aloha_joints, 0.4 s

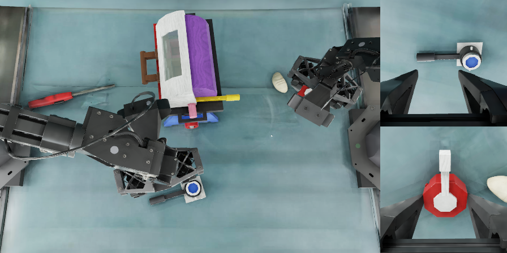R joints -36 -8 56 1 42 -96, 131 -288 28, 0 -1 -100, 52 85 0, 50. L joints -12 15 5 -1 69 -117, -82 57 120, 0 0 -100, 27 -96 0, 48. Camera -155 2 783, 26 0 -97, 1 -100 0
[-0.201, 0.256, 0.081, -0.011, 1.206, -2.040, 0.74, -0.623, -0.133, 0.970, 0.021, 0.738, -1.683, 0.76]

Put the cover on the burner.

[-0.233, 0.273, 0.061, 0.030, 1.230, -2.048, 0.92, -0.619, -0.162, 0.951, 0.020, 0.786, -1.679, 0.11]
